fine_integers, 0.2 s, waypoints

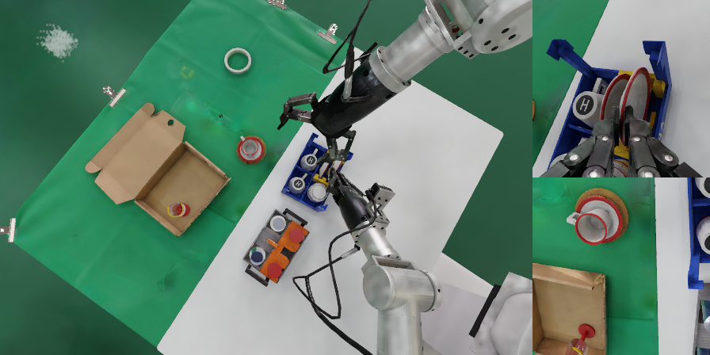R 432 -82 314, 26 51 -82, -96 9 -25, 108. L 306 -142 96, 49 -52 -70, -87 -35 -35, 5. Camera 402 84 886, 8 -13 -99, -83 -55 0
43212,-8164,31443,-17868,18250,2475,10772,30579,-14209,9576,22093,-17155,11511,473

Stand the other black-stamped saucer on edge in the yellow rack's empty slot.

43200,-8148,31455,-17868,18250,2463,10742,30492,-14123,8898,22123,-17169,11472,0
